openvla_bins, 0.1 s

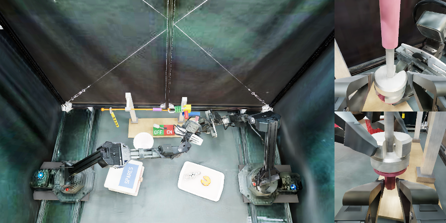R 152 94 1297, -96 25 9, -19 -88 44, 16. L 146 68 1236, 44 -57 69, 87 45 -19, 49. Camera 1242, 2 -45 -89

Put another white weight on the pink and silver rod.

128 128 128 128 128 128 8 128 128 128 128 128 128 153
